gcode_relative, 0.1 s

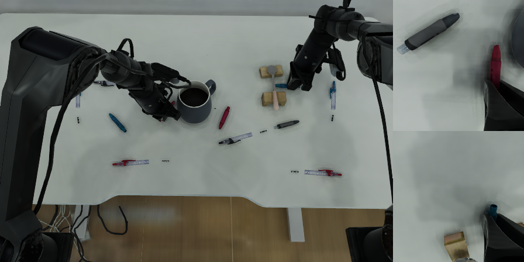R 453 -245 16, -13 18 -97, -99 6 14, 10. L 362 110 14, 8 -19 -98, -53 -84 12, 10. Camera -62 24 826, 42 0 -91, -1 -100 0

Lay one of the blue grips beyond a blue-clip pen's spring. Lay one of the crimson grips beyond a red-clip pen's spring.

T1 G91 G1 X-0.1 Y-2.0 Z6.9 A0.0 B0.0 C0.0 S1.5
T2 G91 G1 X0.7 Y-0.4 Z6.5 A0.0 B0.0 C0.0 S0.3
